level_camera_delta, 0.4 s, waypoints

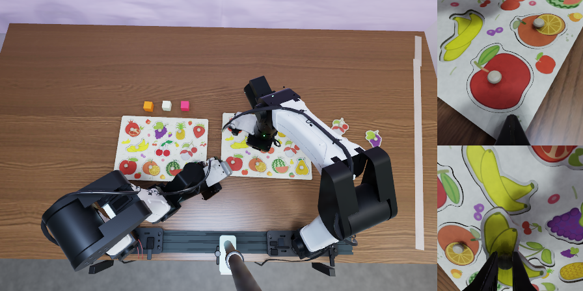R 130 731 234, -2 100 -1, 37 1 93, 11. L 23 776 144, 70 58 41, 50 0 -87, 0. Camera 795, 1 96 29, 100 -1 0

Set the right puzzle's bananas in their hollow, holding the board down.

R452531507504452500493 L489517494494499509500
